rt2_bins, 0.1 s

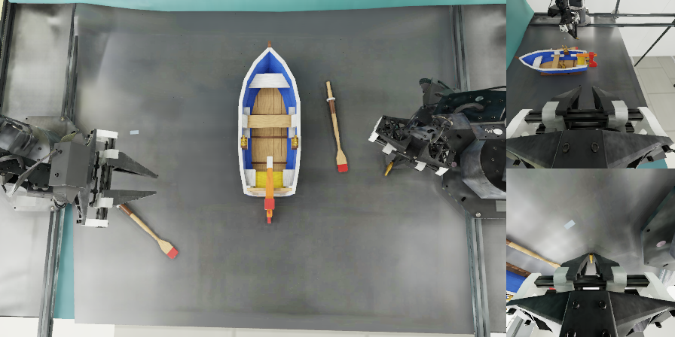R 14 -274 13, -19 10 -98, -47 -89 0, 7. L -63 189 177, -3 -85 -53, -100 3 0, 22. Camera -149 -8 816, 18 3 -98, 2 -100 -3

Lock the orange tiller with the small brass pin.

0 128 128 128 128 128 128 255 128 128 128 128 128 128 181
